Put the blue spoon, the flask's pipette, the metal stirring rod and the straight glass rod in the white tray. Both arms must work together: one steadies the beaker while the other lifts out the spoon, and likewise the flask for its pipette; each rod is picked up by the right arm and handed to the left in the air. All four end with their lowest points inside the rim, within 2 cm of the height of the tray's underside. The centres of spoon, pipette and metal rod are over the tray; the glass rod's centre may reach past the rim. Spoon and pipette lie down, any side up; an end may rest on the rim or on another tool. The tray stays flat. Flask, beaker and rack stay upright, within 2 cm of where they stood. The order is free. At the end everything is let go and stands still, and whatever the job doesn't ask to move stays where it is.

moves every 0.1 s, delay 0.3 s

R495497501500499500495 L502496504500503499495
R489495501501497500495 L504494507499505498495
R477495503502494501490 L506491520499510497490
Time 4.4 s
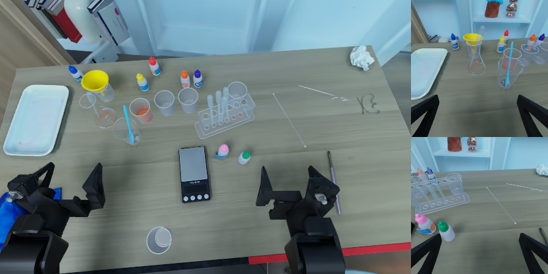C570 R549619275499539592600500501099e560628158 L436616277501537593600501498099e423627161

R464494505503491501490 L510491530499514495490
R458496507503491502490 L507498535498514497490
R459499507503491502491 L509504534497514496490
R459504507501491502494 L510510533496514496490
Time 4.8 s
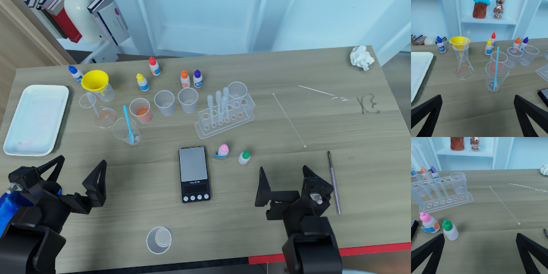C570 R545619275496539592600500505088e559628159 L441614281516537592599494485089e420627166

R460506506501491501500 L510512533496514496490
R459505507502491501500 L509513534496514496490
R459506506501490501500 L508515534495514496490
R459507506501490501500 L505515527495511497490
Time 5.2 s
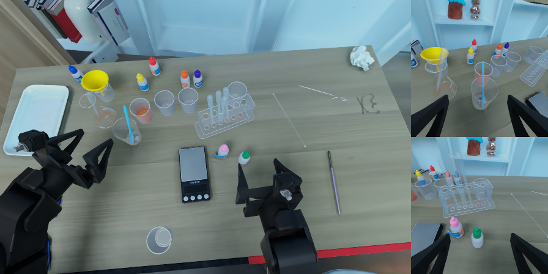C570 R529618278484534592599501517077e556628163 L448613294542536584591485461071e412622183

R460506506502491502500 L501514519496507498490
R459507506501491502500e498499516 L499511508497503499490
R459508506501491501500e500498518 L497509503497500501490
R459507506502490500500 L497502502499499501490
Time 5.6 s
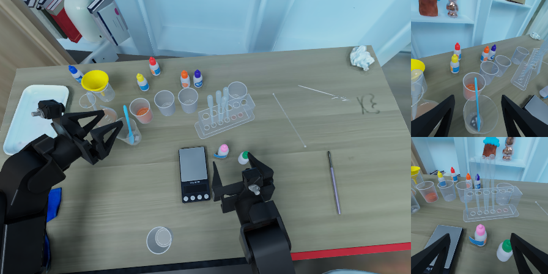C570 R517619281474532591596501527077e553629167 L452615304557535575582480447057e409618194

R462510505501491500500 L498501502500500501490
R462511504500491500500 L498501501500500501490
R459509505501491501500 L497502501499499501493
R459508505502491501500e496497522 L497501501
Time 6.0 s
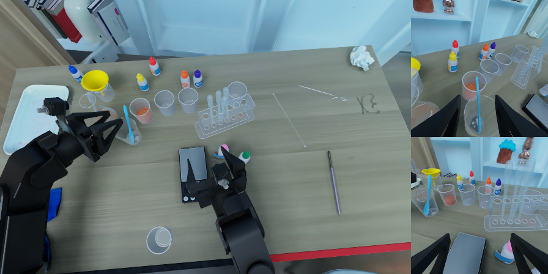C570 R502621284462528588592501539077e552628174 L453617305558536573581478446039e408617196

R460510505501491501500e498496523 L498499501
R460511504501490500500
R463512505500491500500
R462513504500491500500
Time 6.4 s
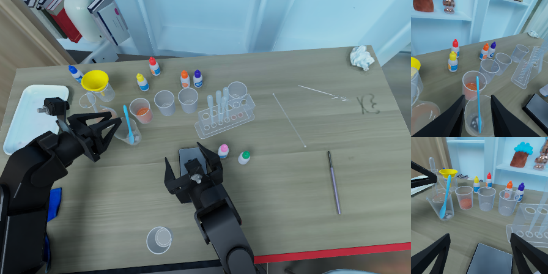C570 R487623286452524584587502549077e549627180 L452617305558537573581478446032e408617196

R462510504501491501500
R473509502500494500500e499494520
R480510502500495500500e502494519
R480508501501494499500
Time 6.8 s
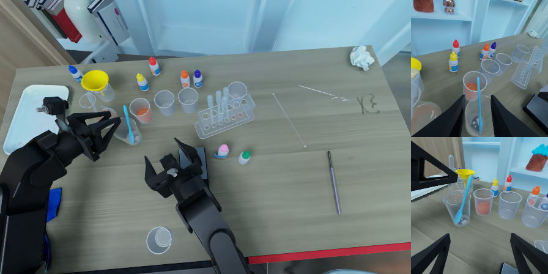C570 R475626289443522579581500558077e547626188 L452617305558537573582478446032e408616196

R487512503499496499500
R487509502500496500500
R488507500500496500500e503495513
R490505500e504495512
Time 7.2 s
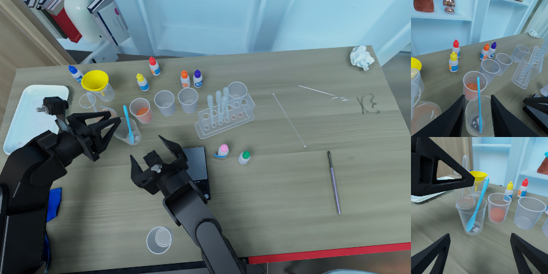C570 R468628291439521577578501562077e546624193 L452617305558537573582478446032e408616196

R491504500501497498500
R496508502
R495509502500498499500
R493508502
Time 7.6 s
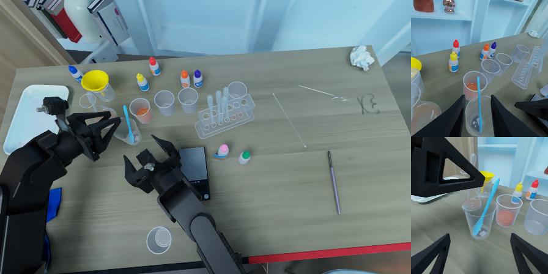C570 R464628291436520574576501565077e546623197 L452617305558537573582478446032e408616196

R494506501e504495510
R496504499e505496508
R497502497501497499500
R503504499
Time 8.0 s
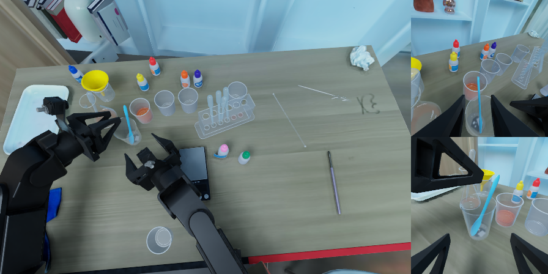C570 R463631292436520574576502565077e546622199 L452617305558537573582478446032e408616196

R503504500
R501503500
R500502500
hold
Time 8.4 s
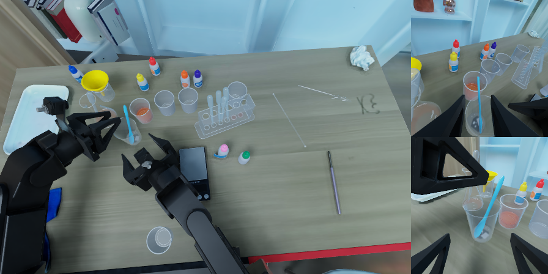C570 R462630292435520574575501566077e547621200 L452617305558537573582478446032e408616196

hold
hold
hold
hold
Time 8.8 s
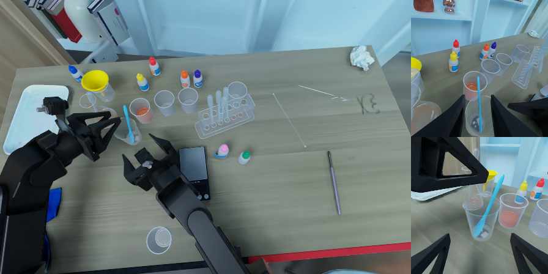C570 R462631292435520573575501566077e547621201 L452617305558537573582478446032e408616196

R497501503
R495502506
R490502511
R487502514
R481501515
R479501513e486488522
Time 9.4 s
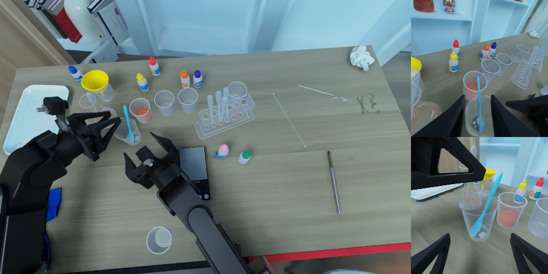C570 R463632295435520574575499566077e546620203 L452617305558537573582478446032e408616196

R483503509e491489519 L503502504
R487504506 L506504508
R492503502499500499495 L511507514499500499495
R491500499499499500495 L515507517499501498495
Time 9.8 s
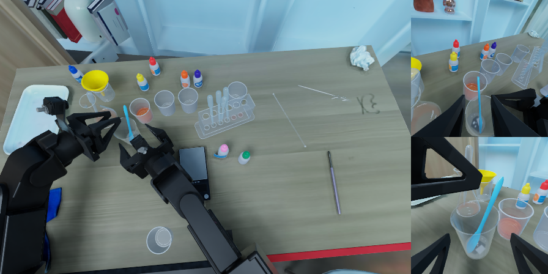C570 R457633300435520573575500567077e543616209 L452617305558537573582478447032e408616197

R492497498500499501490 L518508515499501498490
R494497499500500501490 L516508511499501499490
R494497498500500501490e500497505 L512506505499501499490
R493497498500499501490e500497505 L508503502500501500491
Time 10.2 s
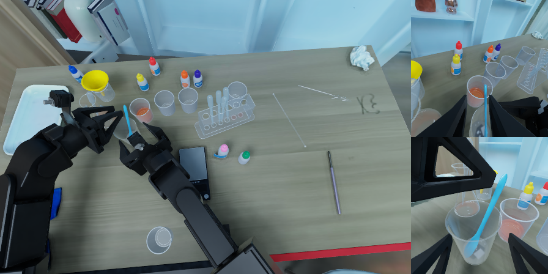C570 R457634302435521573575499566068e542615212 L454619311557537574582478448024e410615200

R495497498501498499490 L507500500500501500492
R502499502500501500490 L507500500500501499494
R502499501499501501490 L507499500500501499495
R502500501499501501495 L507499500500501499495
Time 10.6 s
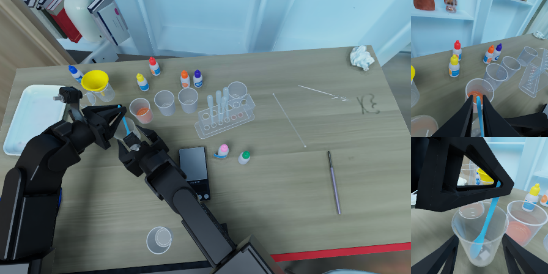C570 R455633301434521572574499568053e542614213 L455621312557537573582478448007e411615203

R501499500500501501495 L506500500
R501500500500500500495 L504500500
R500500499500500500505
L501495502500499499505
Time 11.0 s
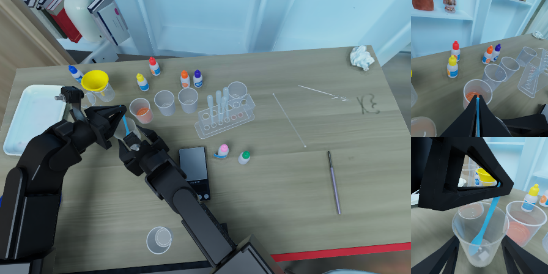C570 R455633301435521573574500567053e542614213 L457620312557537573582477447002e411615203

L500489504
L500476508499498498500
L499466512499497497500
Re504496505 L499457514502497496500
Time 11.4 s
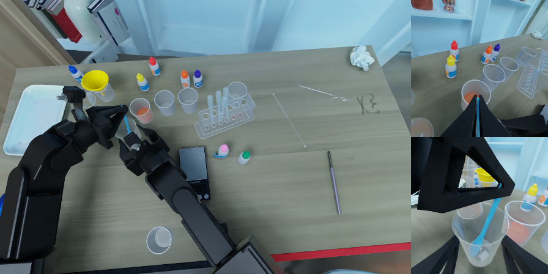C570 R455633301435521573574500567053e542614213 L457621313557538573582477447002e412614204

Re505496506 L497457514502497496500
R497499498 L494462513500497497500
R502498502 L494463513499497498500
R503498502 L484469507497496502500
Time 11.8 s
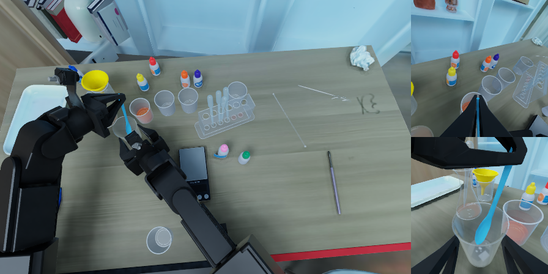C570 R455633301435520573575502566053e542614213 L457611317556539573583473451002e414613208

R502498502 L476476501494496506500
R500498501500500501524 L466487496492495509500
R498498500500499501524e503495507 L457493496491495511500
R499500500500500500516e504495507 L455498497491495511500
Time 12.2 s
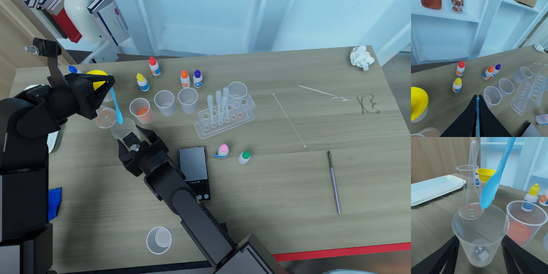C570 R455633301435521573574500567053e543613214 L454601320552547571585470457002e414609214

L456500498491494511500
R504500495 L458506498490494511500
R507499491 L458510499489495511500
R513496485 L459514499488495511500
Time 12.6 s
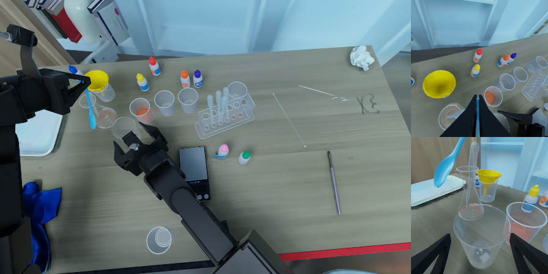C570 R455633301435521573574500567075e544612216 L441601319542562567591476465002e409605216

R518500479 L459514500489494512500e474479504
R516497478498499501500 L460516500489494511500e474477504
R513490483 L459518499488495512500
R503476493499497501495 L461519500487495511500
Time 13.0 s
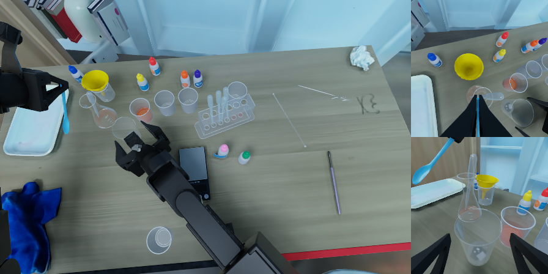C570 R459630298434520573574499567075e549613214 L426606319526578557596486476002e402599219

R496469500499496501495 L463520501487495511500
R490470511500497501490 L463522502488494511500
R486468521500497501490 L462524502488494511500
R481477524499497501490 L465526501487495511500e493475514
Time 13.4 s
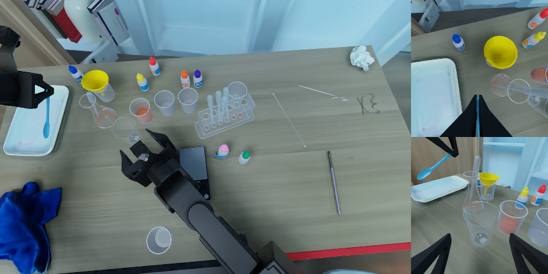C570 R461626293432524569571500570070e553613212 L414613319510589544598498482002e396591222

R475487524498497501495 L465527501486494511500e496473517
R473500521497497500500 L467527501487494511500
R476505520497498499500 L473527500488494509500
R483508515496499499500 L486523499491496506500
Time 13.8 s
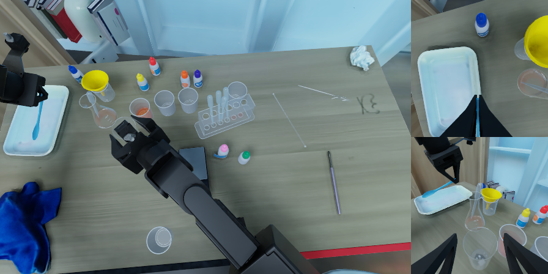C570 R456615299428522566567498574058e551609219 L404622321496595531599509486002e396584227

R485510511497499499500 L497517499494499503500
R485511508e488485514 L498511499496499502500
R485510508497499498500e488484515 L495507499497498503500
R486508505498498497500 L497505500498499502500
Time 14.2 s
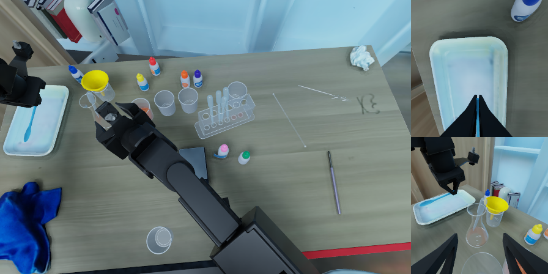C570 R448614306426523563564499577057e543602227 L396631321483597517598519491002e399577234

R489507505 L500504501
R492508503 L498502500499500501500
R493508503 L498500500
R492507503499499500500
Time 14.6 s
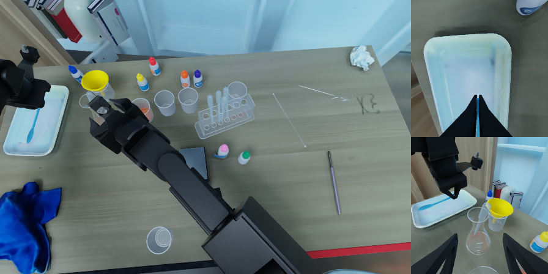C570 R444615309425525561563499578057e540599230 L395634321481597514598520492002e400575236

R490507503e492487510
R491508503e493487510
R495507502499500497500
R498506501
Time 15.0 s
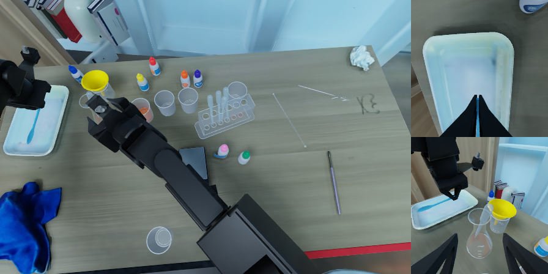C570 R441617309424524560562501579057e538597232 L394634321480597514597521492002e401575236

R498504500
R498503501
R498503501
R498502500
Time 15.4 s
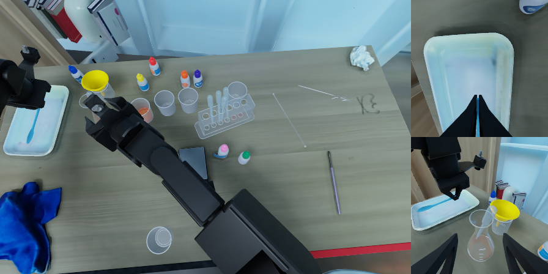C570 R440617310424525560562499579057e537595234 L394634321480597514597521492002e401575236

R498501500
hold
hold
hold
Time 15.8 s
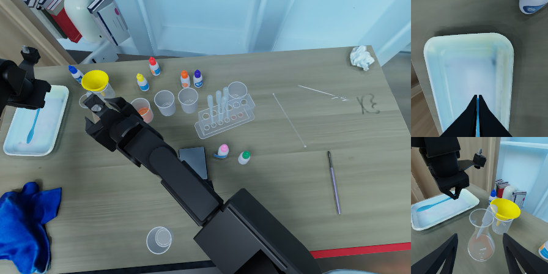C570 R440618310424526560562500579057e537594234 L394634321480597514597521492002e401575236

hold
R497501502 L501505500
R495501505 L502509500
R491502510 L504517498
R488502513 L504521497499498500500
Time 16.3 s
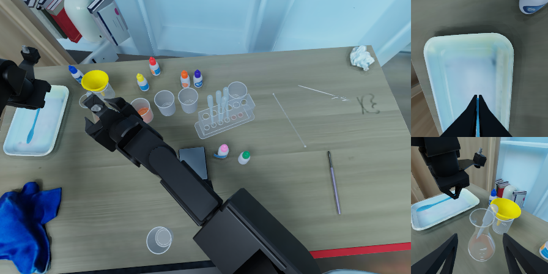C570 R440618310424526560562500578057e535593234 L394634322480597515597521492002e401575237

R490505511 L502520495
R494507508 L501517496
R500508504499501499495 L498511496498500501514
R502506503499501499495 L498505496498499500514
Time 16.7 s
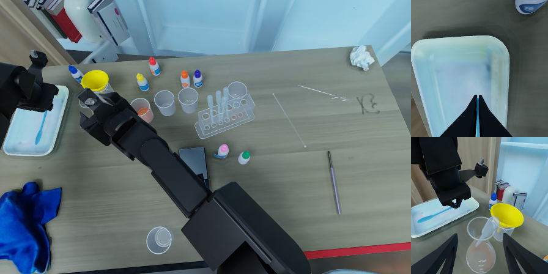C570 R436618314424525560562500579057e531590236 L396639322480597515597521492002e403575237

R501502501500500500490e501496503 L498501499500499500510
R501500500500500500490e501496503
R501500500501499499490
R502499501500500500490
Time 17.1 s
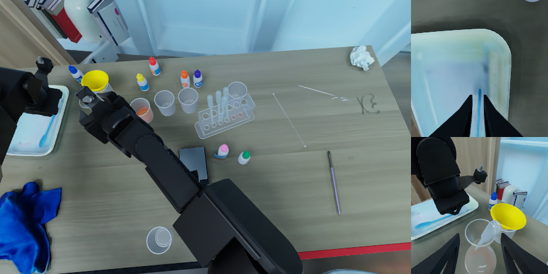C570 R434620315424526560562502578049e528587237 L396643321479597513597522492015e405575238

R502500501500500500490
R502499501501500501491
R501499500500500500495
R501500500500500500495
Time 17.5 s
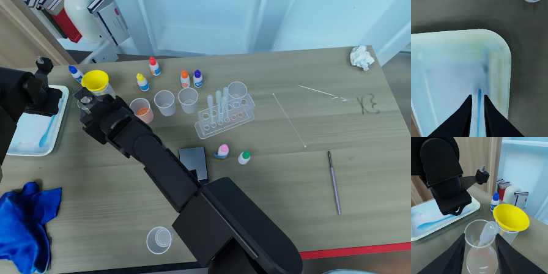C570 R434619315424526559562501579038e527587238 L396643321479597513597522492015e405575238

R501500500500500500495
R501500500500500500505
L500494499
L501488499
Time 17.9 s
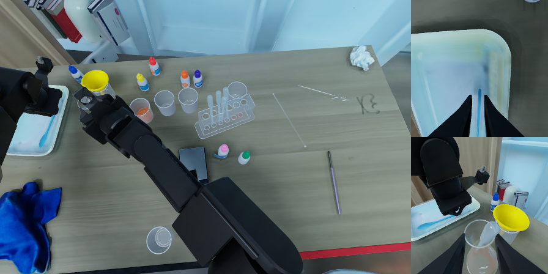C570 R434619315424526559562501579037e527587238 L396643321479597513597522492015e405575238

L503479502503505499500
L501477499504508497500
L502479499506512495514
L507479502508515494514
L513480503509516494509
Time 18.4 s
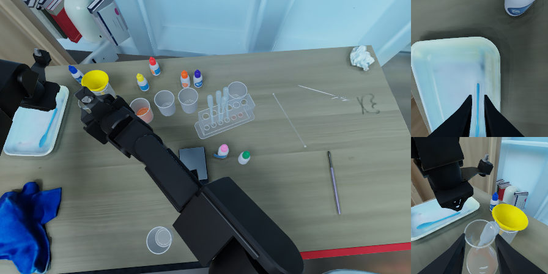C570 R434619315424526559562501579037e528587238 L398635322482597516597521487015e402576236

Re500494504 L516483503509516494500
Re500494504 L517487500508515494500
R500500501502499498500 L517488498507515494500
L517488497508516494500
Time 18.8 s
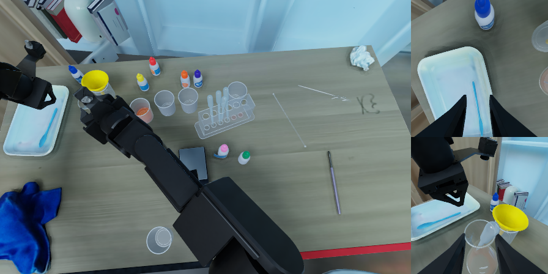C570 R434620314424526559562503578037e528586238 L404627323496596529593514467029e396578231

L516487497508515494500
L515488494507515494500
L516488493507516494500
L515489492507515494500
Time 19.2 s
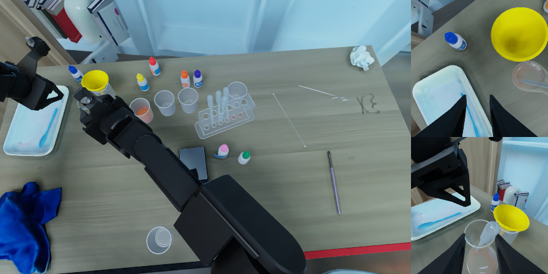C570 R434619314424526559561500579037e528585239 L413621323513591538584510447029e392579228

L515489491507515494500
L515489490507515494500
Re500494504 L514488489507515494500
Re501494504 L513488489507515494500
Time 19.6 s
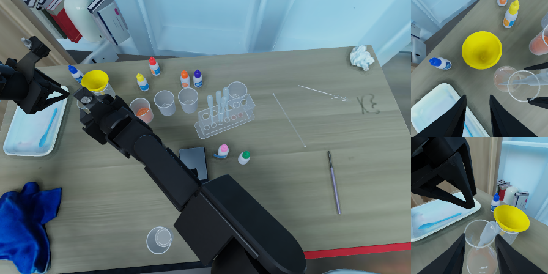C570 R433619315423526559561501579037e528585239 L421616321531585543571509430029e390579226

R502501501502499497500 L511490489506513495500
R504501502 L506494492504508497500
R503501501 L505495494503507497500
L506496493503508498500
